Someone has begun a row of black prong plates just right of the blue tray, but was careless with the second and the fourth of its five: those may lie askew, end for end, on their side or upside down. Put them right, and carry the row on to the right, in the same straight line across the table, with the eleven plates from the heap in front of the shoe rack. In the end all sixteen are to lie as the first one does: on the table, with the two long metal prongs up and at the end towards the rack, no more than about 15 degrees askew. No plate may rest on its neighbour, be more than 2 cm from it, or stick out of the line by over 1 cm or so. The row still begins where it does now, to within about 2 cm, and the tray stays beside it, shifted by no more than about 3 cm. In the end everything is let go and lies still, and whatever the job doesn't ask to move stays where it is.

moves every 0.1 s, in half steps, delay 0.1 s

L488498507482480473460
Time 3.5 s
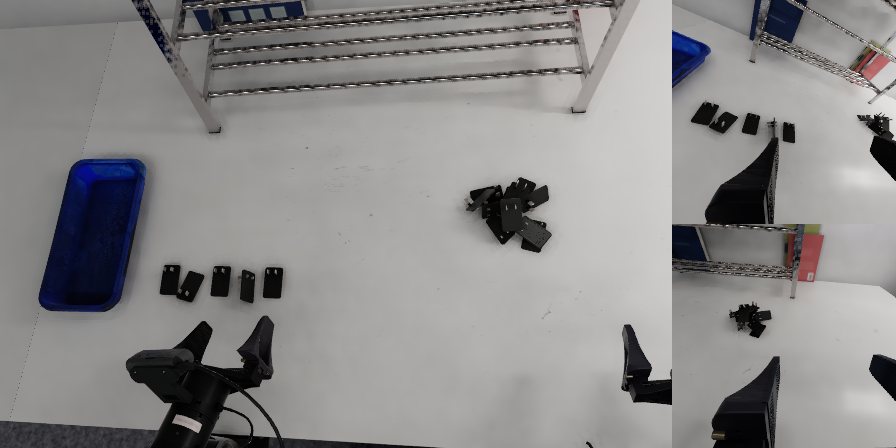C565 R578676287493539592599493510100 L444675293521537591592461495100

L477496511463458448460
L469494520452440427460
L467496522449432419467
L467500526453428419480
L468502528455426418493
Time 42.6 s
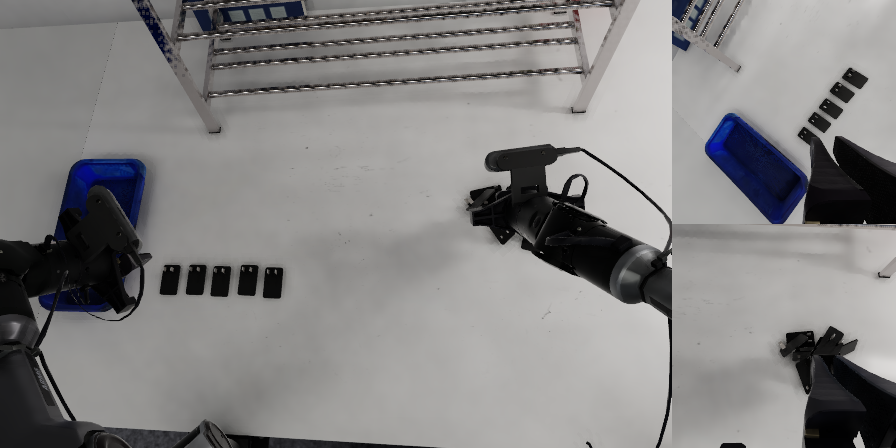C565 R538682337489581558599504513016 L413666315523587543555525420019

R403420520487506515490
R367456514481506519504
R352492504477506519500
R347520491475504517490
R345530483473504520490
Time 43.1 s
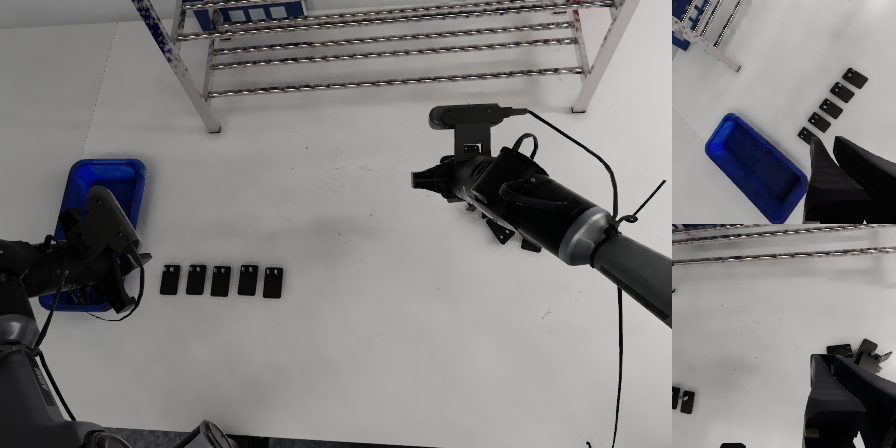C565 R511673341480584550598517510016 L413666315523587543555525420019

R348532469473504518504
R349534458473504518500
R355538444471502516490
R358540434471500516490
R367542421471498514504
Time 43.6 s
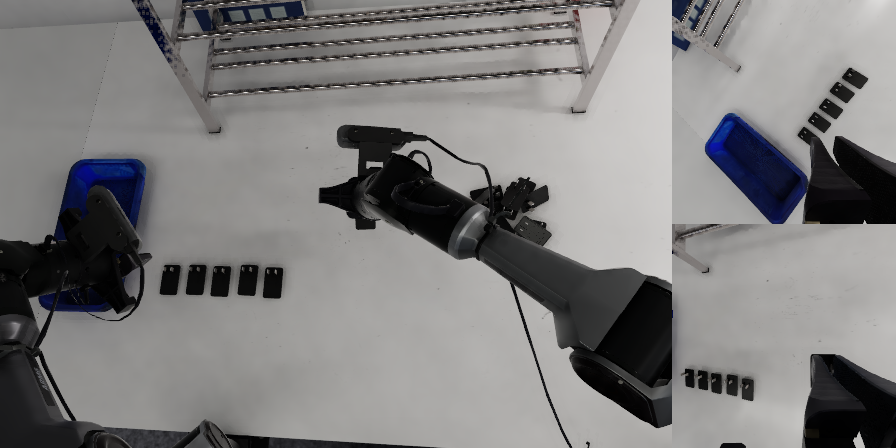C565 R482680335472588537596529505016 L413666315523587543555525420019

R371544413471498512500
R389542412473498510490
R403538413474496507490
R443522443482498503504
R474508469490500501500
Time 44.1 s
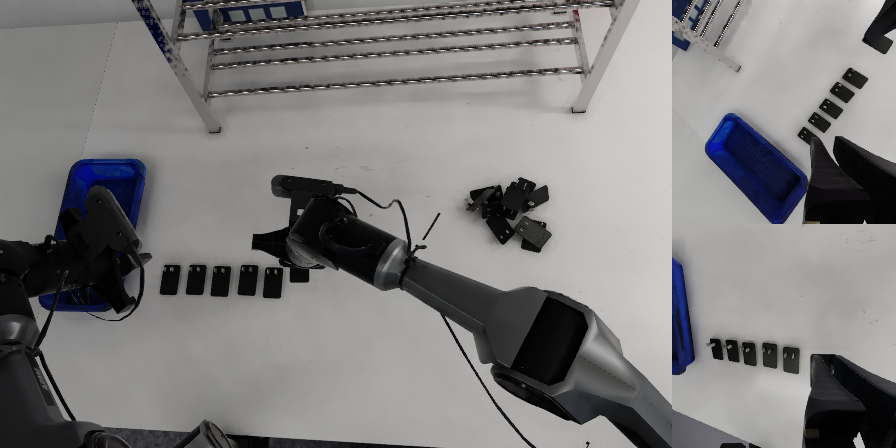C565 R456690317464591520593536501016 L413666315523587543555525420019

R493498486496500500490
R502496498
R502496498498500502504
R500496498
R500494500498500502490
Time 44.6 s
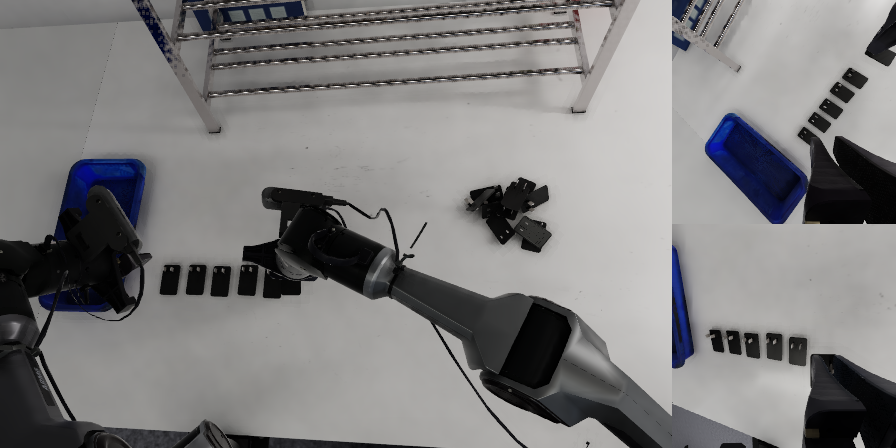C565 R456691316465592518594535501016 L413666315523587543555525420019

R500492500
R500492502500500500504
R500494502
R500496500500500500490
hold
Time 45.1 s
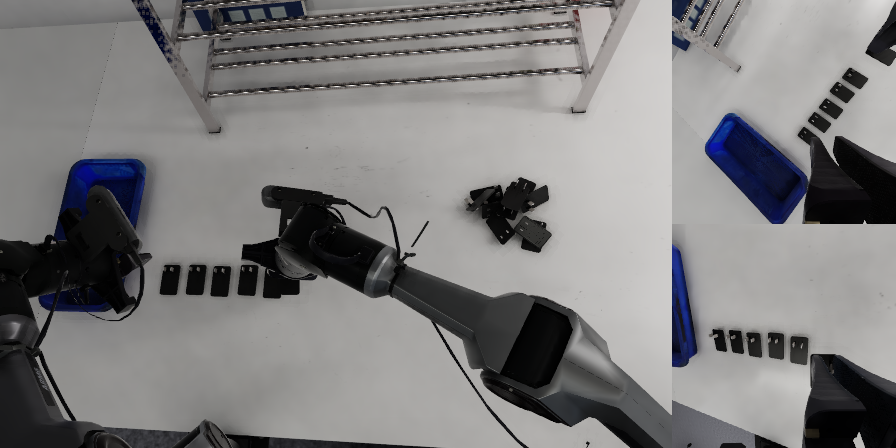C565 R456690316464592518593536500016 L413666315523587543555525420019

R502502500500500500504
hold
R504526508498506496490
R507550518496512492490
R505558516494512492504
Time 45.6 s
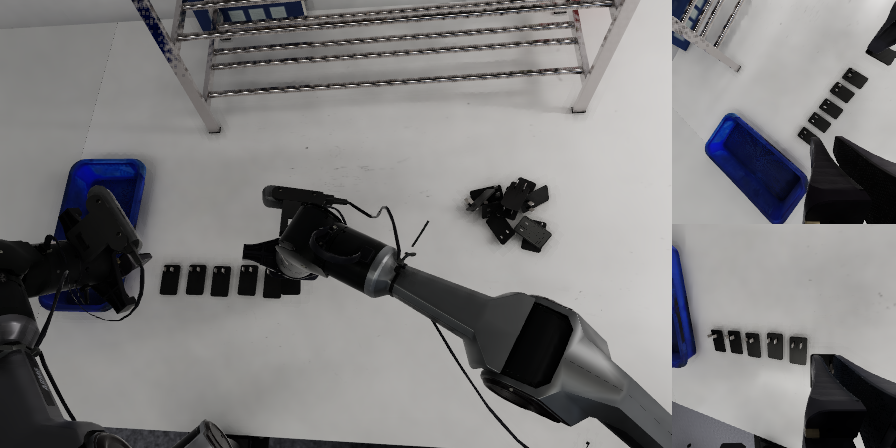C565 R456691316465592518593536500016 L413666315523587543555525420019

R505560510494510492500
R504546506498506494500
R502534504500504498490
R500522502
R500516504502502500504
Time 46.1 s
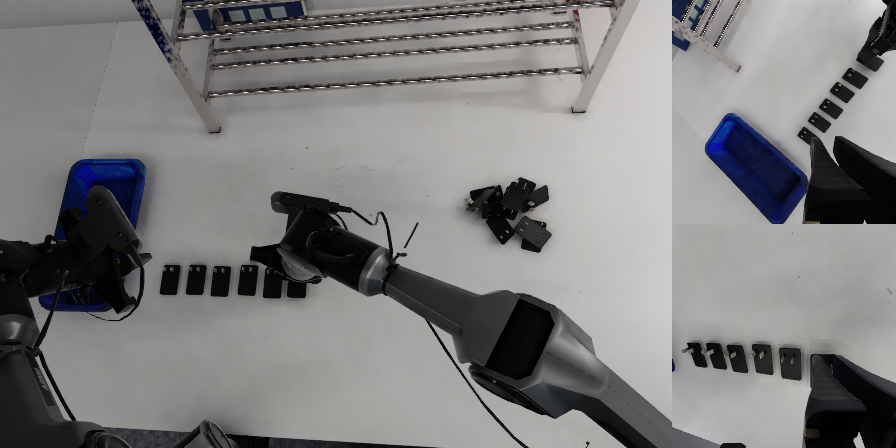C565 R457700318469594516594533494016 L413666315523587543555525420019

R500510504
R498506504
R500506504
R500506504
R500506502
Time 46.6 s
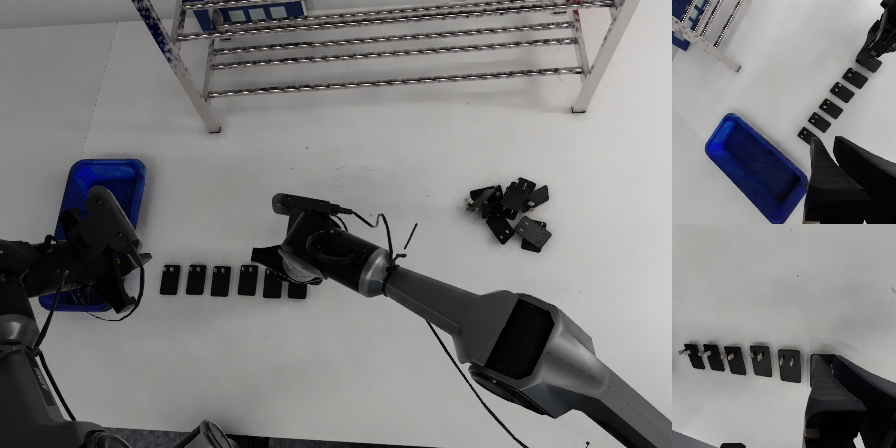C565 R457701318468593517594533494016 L413666315523587543555525420019

R500504502
R500504500
hold
hold
hold
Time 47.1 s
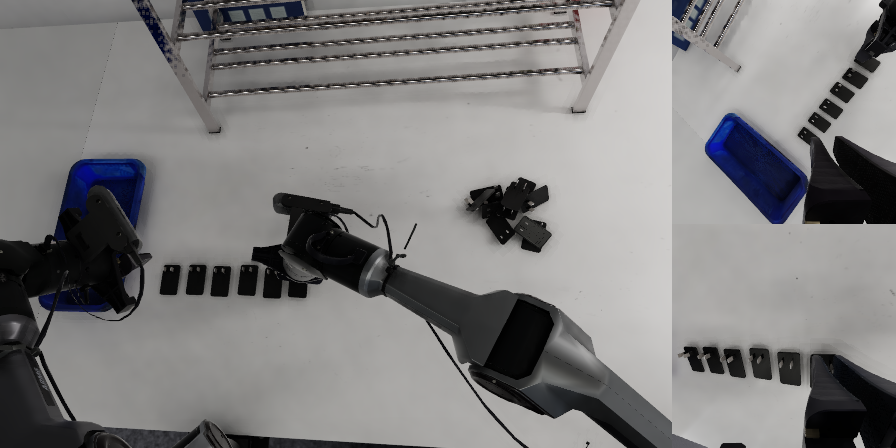C565 R457702318469593517594533493016 L413666315523587543555525420019

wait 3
R500500500500500500514
R500500500500500500514
R500500500500500500508
hold
hold
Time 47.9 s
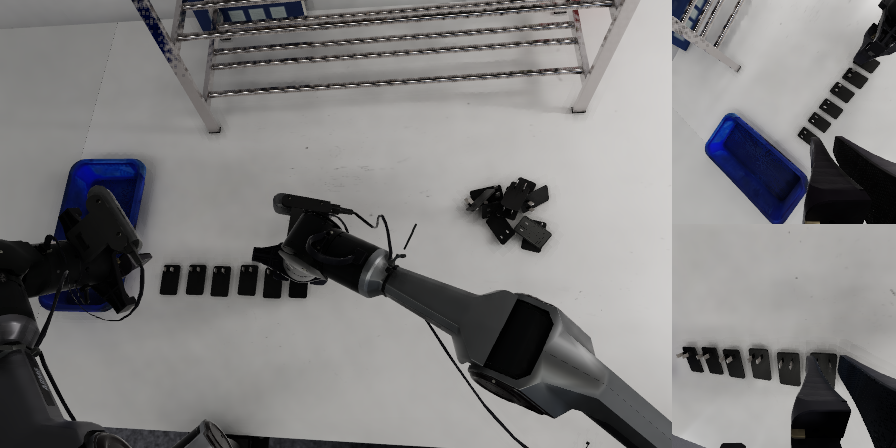C565 R457702318469593517594533493029 L413666315523587543555525420019

hold
R498480500500500502500
R498462500502500504500
R512432507504502506500
R527406514504506508500
R572406538502514504500
R618426559498522498500
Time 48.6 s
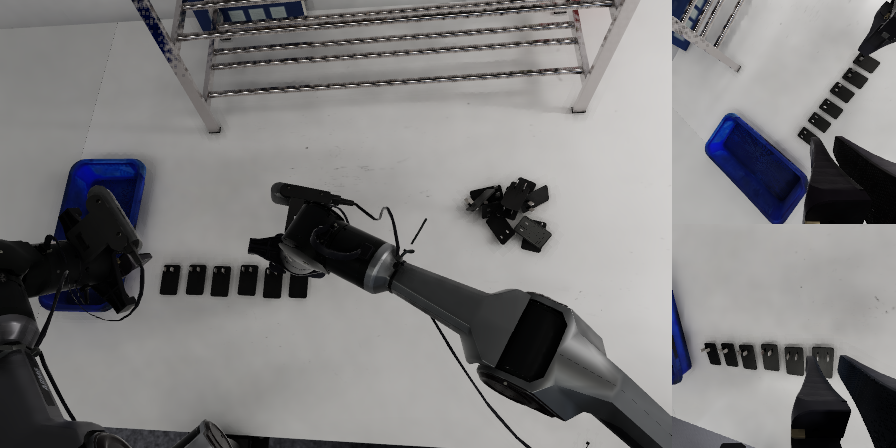C565 R459689320465592520593537492029 L413666315523587543555525420019

R654452565494528492500
R666466561491530488500
R669472542491530490500
R668472528491530490500
R671476512491530490500
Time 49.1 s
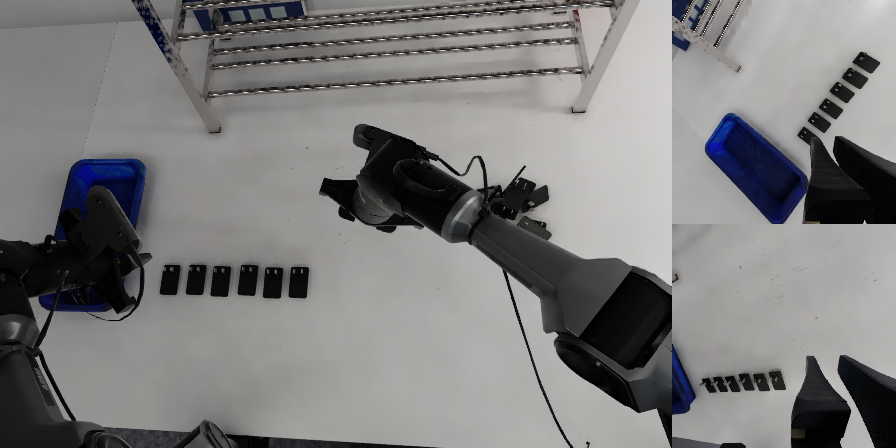C565 R493681333476595522591530470029 L413666315523587543555525420019

R671478504492530492500
R672484488492530492500
R671488478490532493500
R652492467492528494500
R636496460492526494500
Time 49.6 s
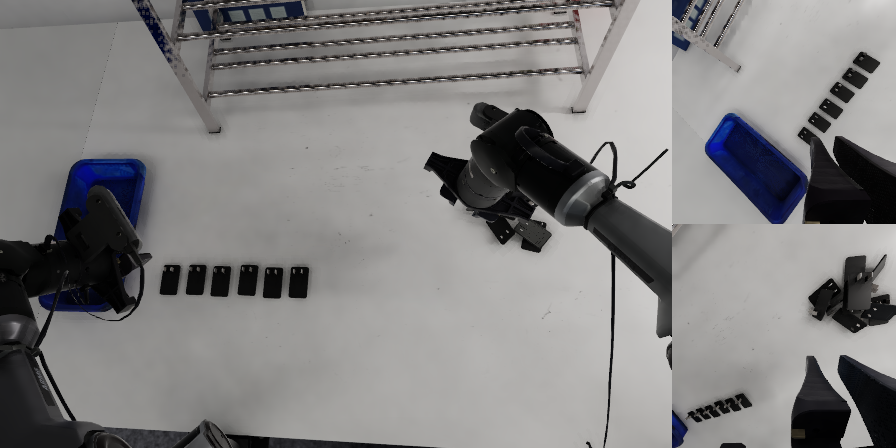C565 R528677331487597520582522448029 L413666315523587543555525420019

R584498469494516496500
R539500484498506498500
R514500493
R506500494
R504500496
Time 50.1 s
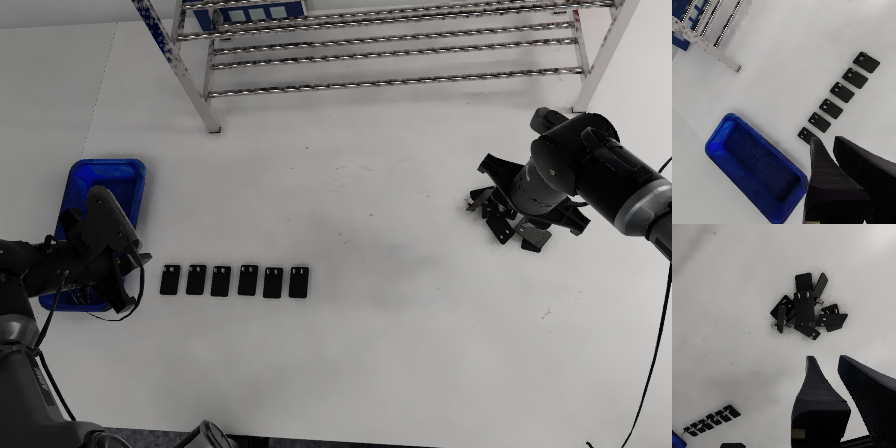C565 R538677328489598519579520442029 L413666315523587543555525420019

R504500496
hold
hold
hold
hold
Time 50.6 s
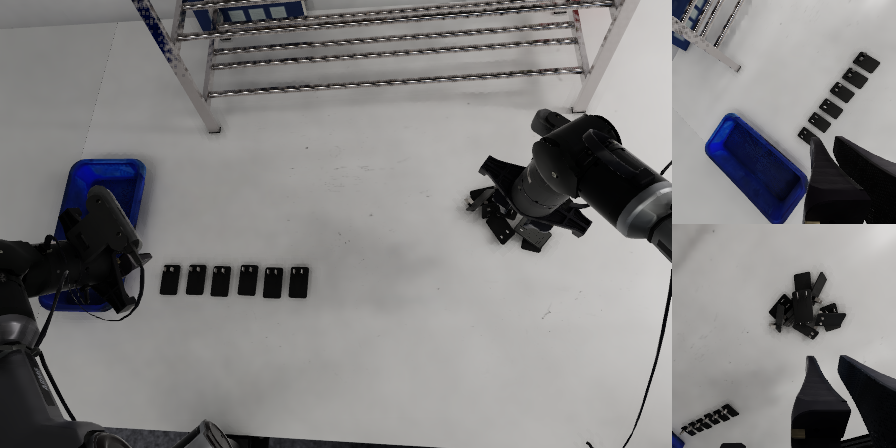C565 R539677327489598519579520442029 L413666315523587543555525420019

hold
R508504534504494494500
R516508567505488486500
R521512589507484482500
R527518591505484478500
R519516557501488484500
R511510525499494490500
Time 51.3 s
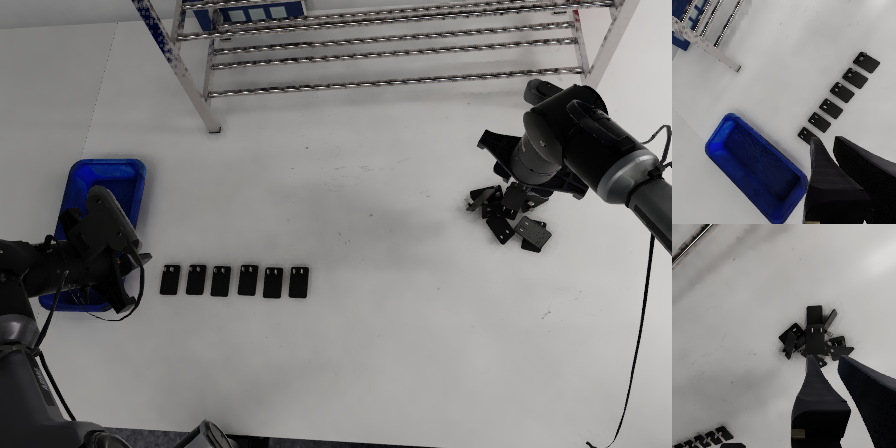C565 R542679343497597524586515451029 L413666315523587543555525420019

R504504506
R500502500
hold
hold
R506518506492500496506
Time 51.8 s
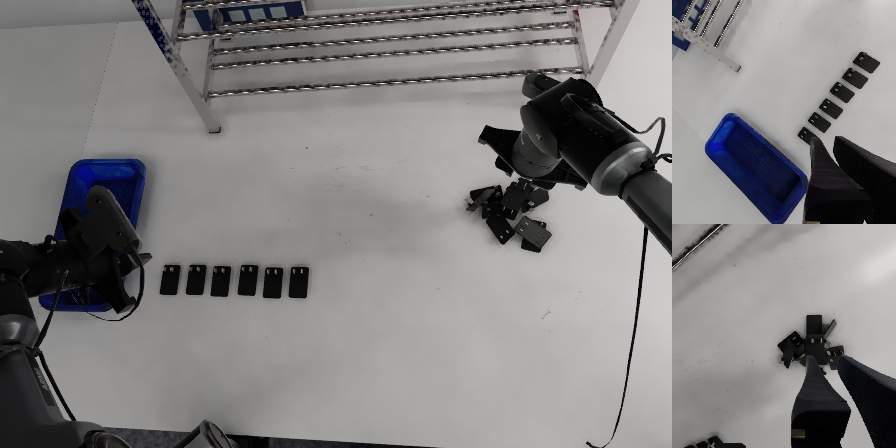C565 R543679343498597523587513452029 L413666315523587543555525420019

R513532513490502495506
R513548515490502495500
R511558513492500496500
R505552510
R502546508
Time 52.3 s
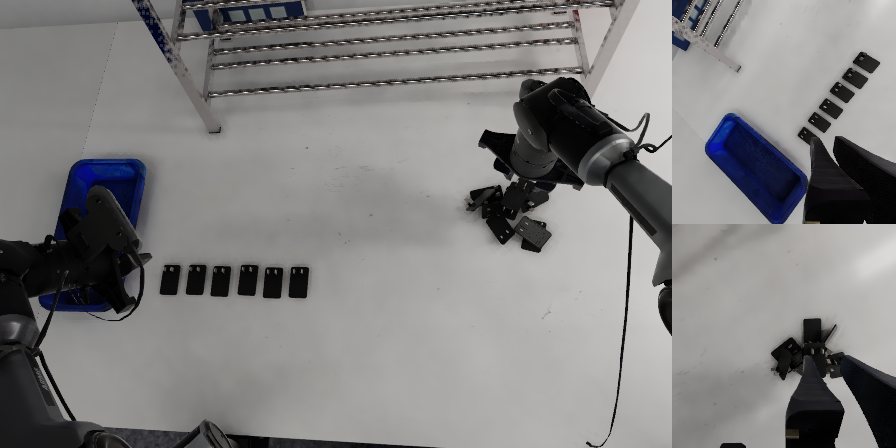C565 R545688345502599516587507451034 L413666315523587543555525420019

R500538506
R500534504
R500522502
R500514502
R502508500
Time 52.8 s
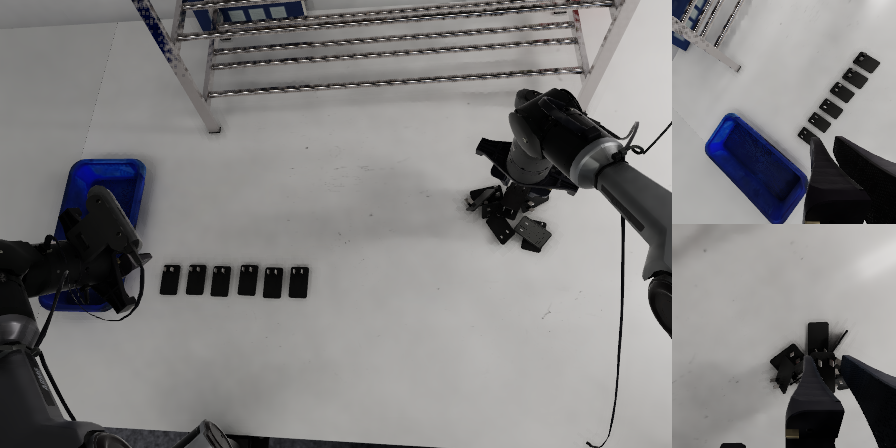C565 R545693346501599517587507451034 L413666315523587543555525420019

R502506500
R502506500
R502506500
R502504500
hold
hold
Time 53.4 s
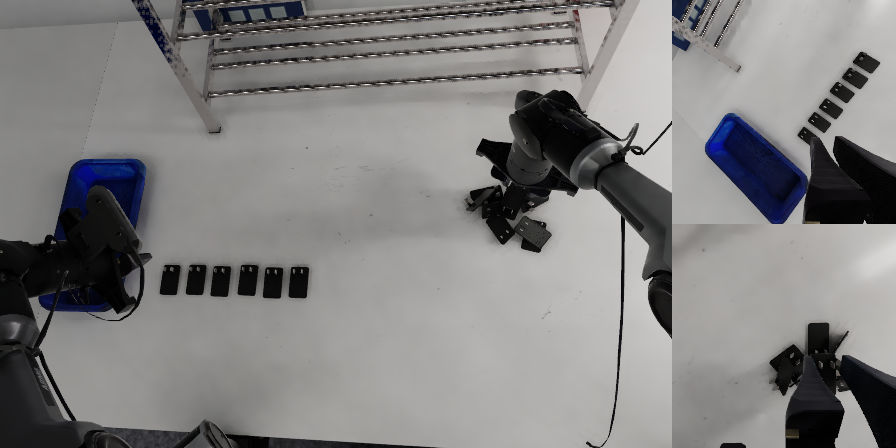C565 R545694346501599517587507451034 L413666315523587543555525420019

hold
R500500500498500500475
R500500500498500500475
R500500500498500500487
R498498500500500500495
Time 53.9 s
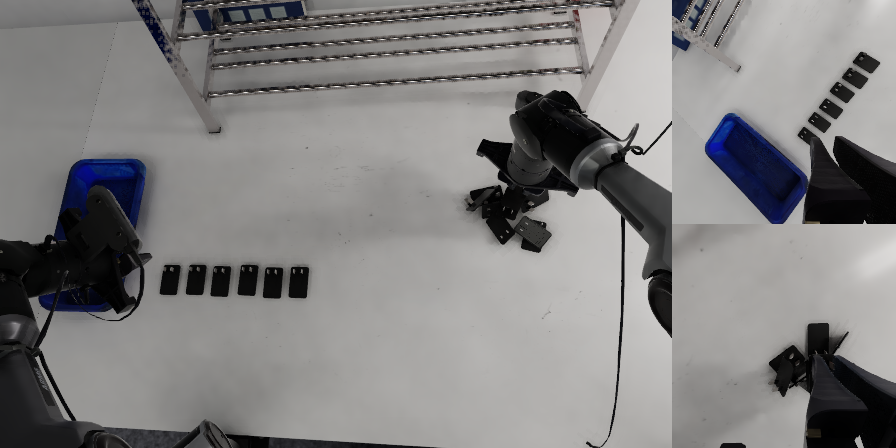C565 R545694346501599517587507451014 L413666315523587543555525420019

R498498500500500500495
R498498500500500500495
R498498500500500500504
hold
R498480500502500502500
R498462502504500502500
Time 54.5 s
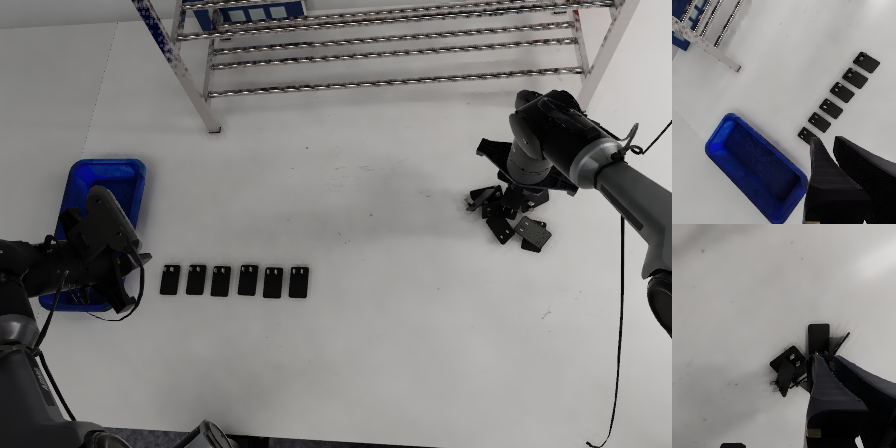C565 R545694346501599517587507451014 L413666315523587543555525420019

R474444501508496502500
R450428501514492499500
R403446493516484497500
R367470488518478493500
R346490477518476493500
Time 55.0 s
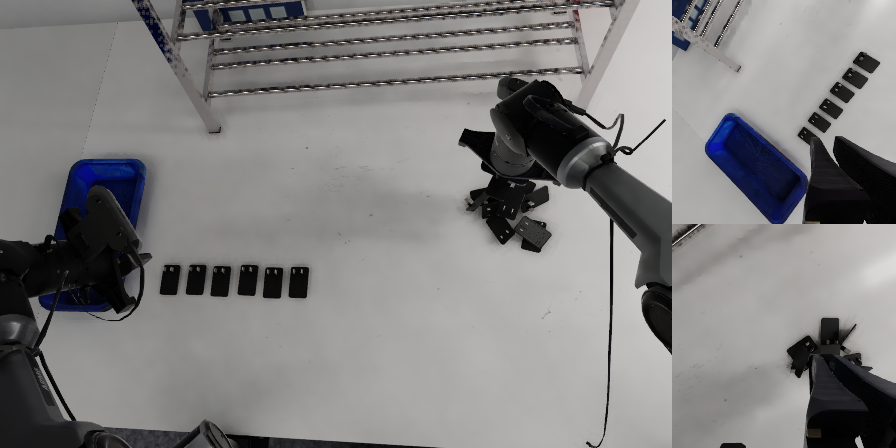C565 R535685347501597524590510457014 L413666315523587543555525420019

R344506469516476493500
R347510459516476493500
R351508452518478495500
R356506442518478497500
R358504434520478499500
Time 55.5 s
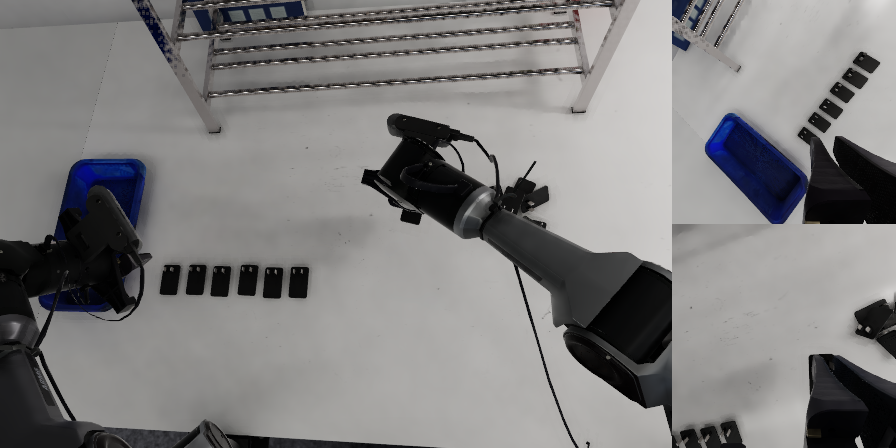C565 R499686338499593536597510477014 L413666315523587543555525420019

R364504426518478501500
R365504420518478503500
R381512421516480503500
R397520424516482503500
R431534446512488501500
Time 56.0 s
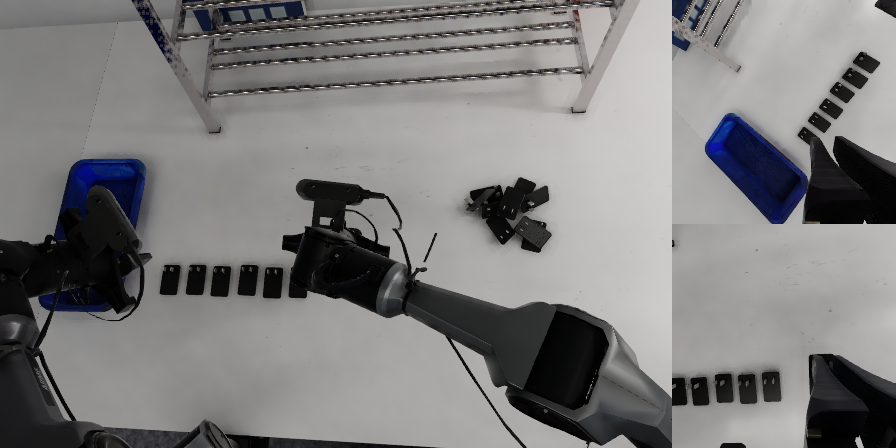C565 R472690321492589545599511494014 L413666315523587543555525420019

R454544467508492502500
R477542489
R492540498
R498534498
R498528498500498500500
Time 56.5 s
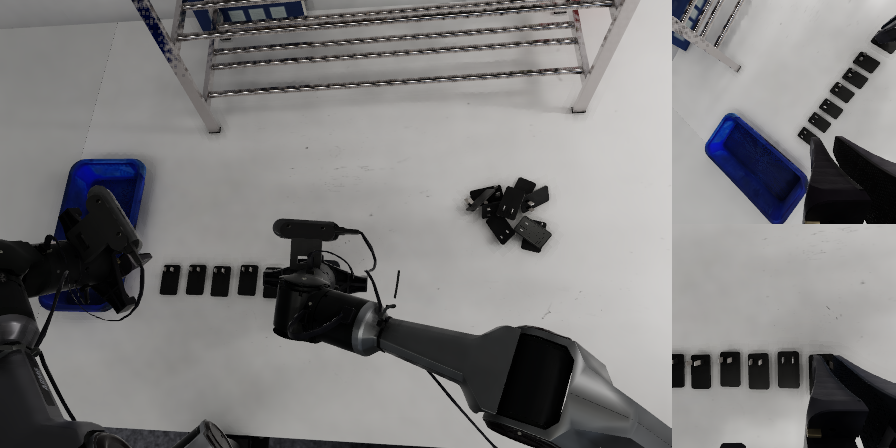C565 R467698316491587548599512497014 L413666315523587543555525420019

R498516498
R498508498
R500504498
hold
hold
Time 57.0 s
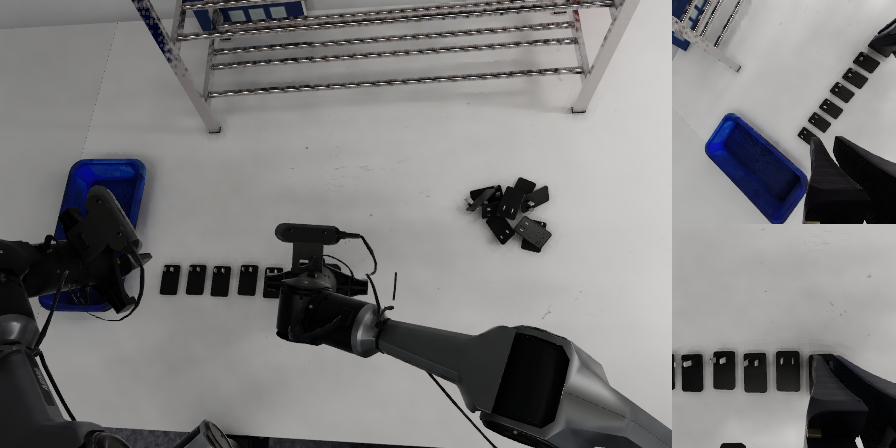C565 R467701316491588547599512497014 L413666315523587543555525420019

hold
hold
hold
hold
R498496500500500500514
R498496500500500500513
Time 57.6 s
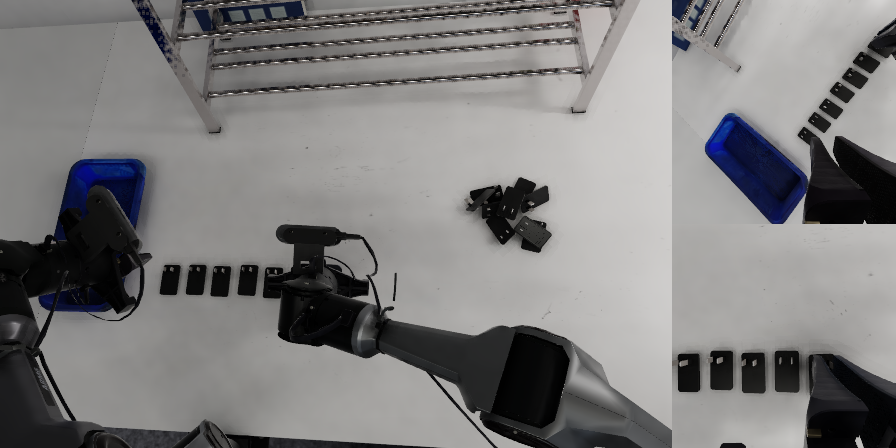C565 R467701316491588547599512498019 L413666315523587543555525420019

R498496500500500500507
R500496500
R498496500
hold
R498482502
R500468502502502500500
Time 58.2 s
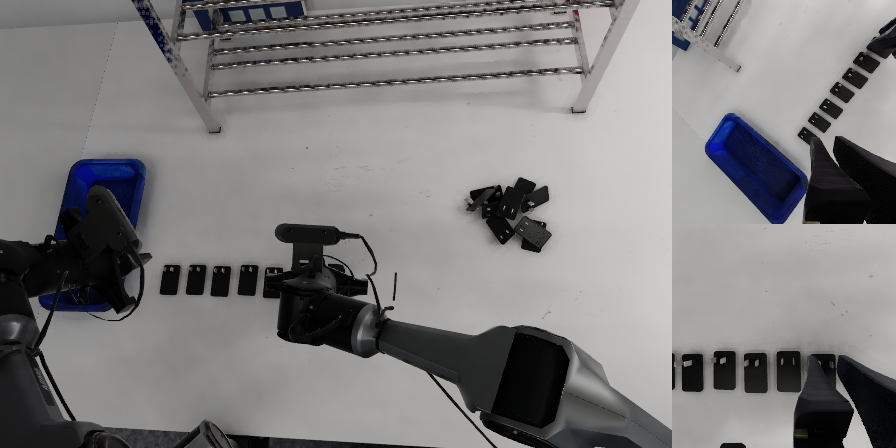C565 R466700317490587548599513498026 L413666315523587543555525420019

R508444506500502500500
R518424507498504502500
R558426527490510503500
R597438547484518501500
R632460559478524501500
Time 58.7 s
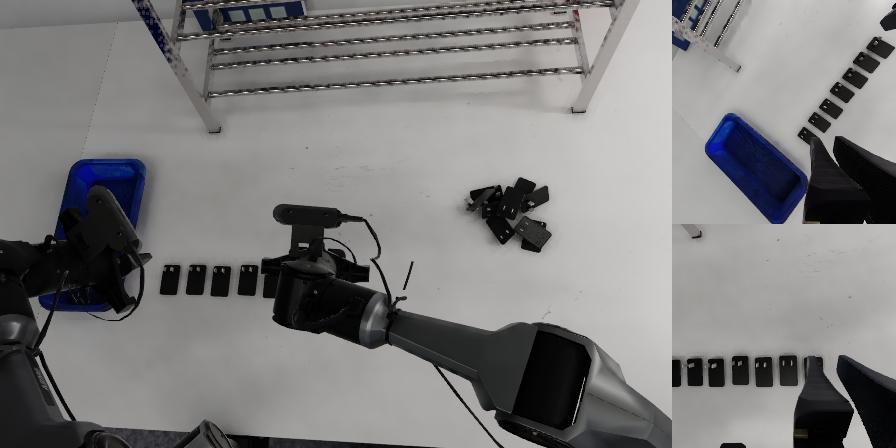C565 R470687319489587548599515494026 L413666315523587543555525420019

R649480556474528499500
R653490541472528504500
R652492529472528506500
R651492515473528510500
R651492505475530511500
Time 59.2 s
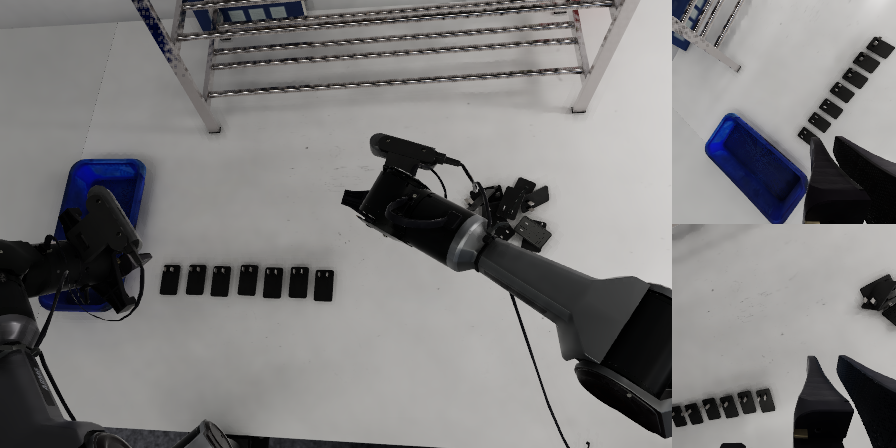C565 R501680331496594535595515471026 L413666315523587543555525420019

R650490491477530515500
R647490484477532517500
R629492475481530519500
R614496467483528519500
R567502474489516513500
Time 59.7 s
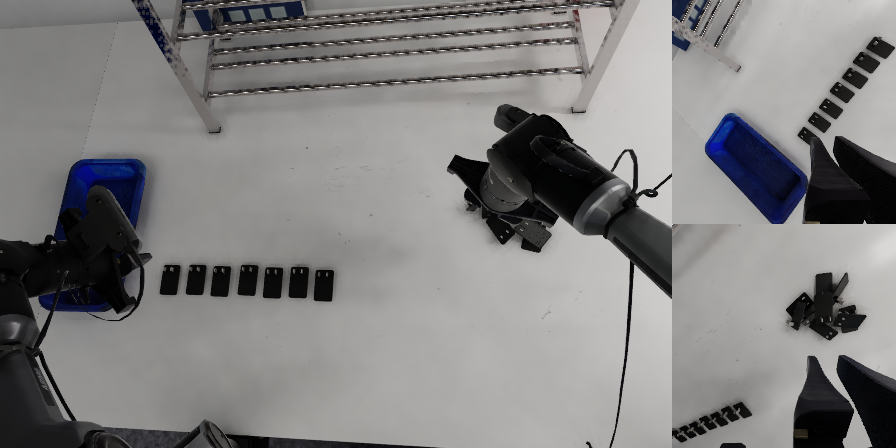C565 R536676329493598521582518445026 L413666315523587543555525420019

R527504486494506508500
R504506494
R496506494
R496506496
R496506496
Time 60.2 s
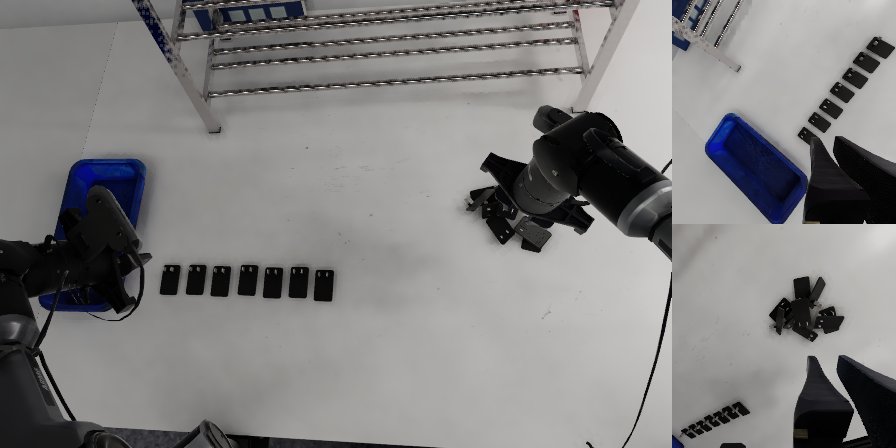C565 R539676328491598520579519442026 L413666315523587543555525420019

R498506496
R500504498
hold
hold
hold
